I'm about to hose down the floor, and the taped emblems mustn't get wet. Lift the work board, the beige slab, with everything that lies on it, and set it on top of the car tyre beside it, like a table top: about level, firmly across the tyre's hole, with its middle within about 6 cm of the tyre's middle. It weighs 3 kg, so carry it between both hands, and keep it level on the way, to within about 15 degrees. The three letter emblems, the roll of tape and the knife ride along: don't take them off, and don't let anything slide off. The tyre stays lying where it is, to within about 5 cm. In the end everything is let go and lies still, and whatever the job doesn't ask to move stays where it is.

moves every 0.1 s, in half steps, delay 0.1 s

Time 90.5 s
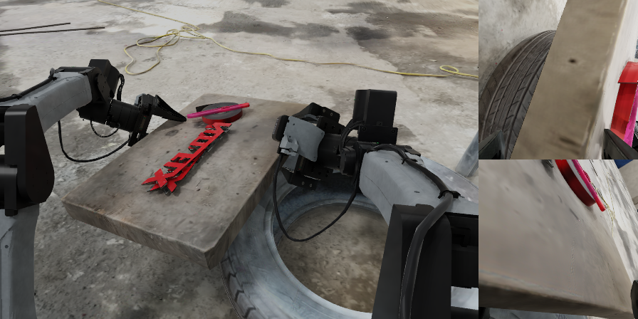C537 R526594388443536574526423558098 L468605413589543517541410514068

R479384435527476519500 L656362418490544453492
R474386436524474517500 L651362415490544453492
R470386439526474517500 L646362412490542453490
R463386443526472517500 L638362410488542454490
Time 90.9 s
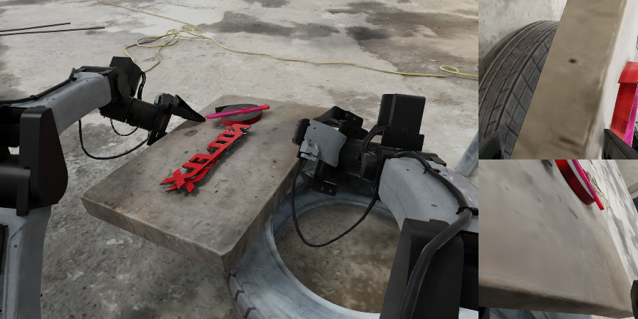C537 R536593384449537578529422556097 L480605413590542512541410511068

R453388445527470519500 L629364408486542456490
R440390450527466519500 L615366409486540456490
R430392454527464521500 L605366411488538456490
R425390457525464521500 L597366411488538456490
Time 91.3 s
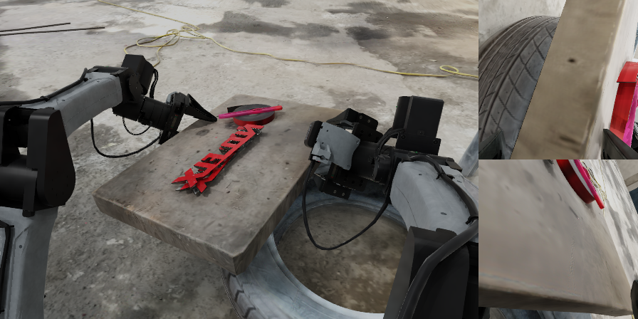C537 R540593382452537580530422554097 L484604412590543511542410511066

R423390456525462521500 L597368411486538456504
R423388458527462521500 L597368411488538456500
R421388458527462521500 L595366413488538456500
R421388458525462521500 L595366411488538456500
